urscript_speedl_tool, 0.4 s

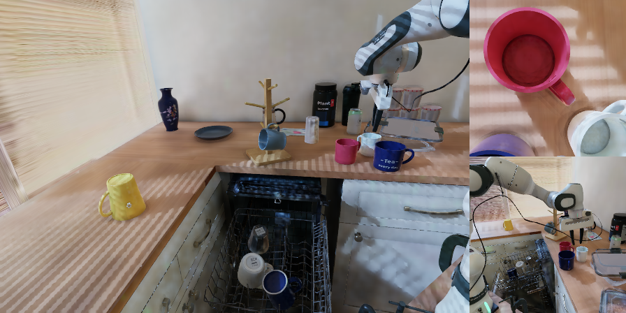R 526 344 981, 2 100 9, 30 -9 95, 32. Camera 478, -3 40 91, 100 7 0

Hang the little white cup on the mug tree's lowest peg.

speedl(in_tool([0.014, 0.001, 0.007, 0.00, -0.04, 0.40]), a=5)
rq_move(150)
